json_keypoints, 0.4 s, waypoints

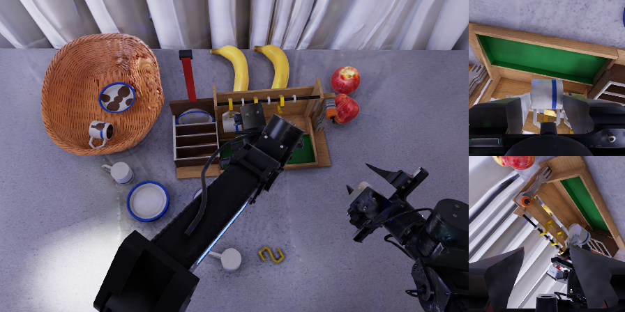R 355 -250 191, 86 29 -43, -51 59 -62, 54. L 477 -78 109, 59 -11 -80, -8 98 -19, 44. Camera 156 18 804, 40 -5 -92, -9 -100 1
{"right": {"points": [252.2, -284.8, 241.6, 374.1, -272.2, 213.7, 336.3, -228.2, 167.4]}, "left": {"points": [406.3, -65.2, 205.6, 474.4, -46.8, 103.3, 479.5, -109.4, 115.4]}}

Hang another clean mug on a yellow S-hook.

{"right": {"points": [237.4, -294.7, 253.1, 358.4, -303.3, 220.1, 325.9, -254.9, 173.2]}, "left": {"points": [422.9, -74.4, 195.1, 499.3, -63.7, 102.7, 499.6, -83.7, 102.8]}}
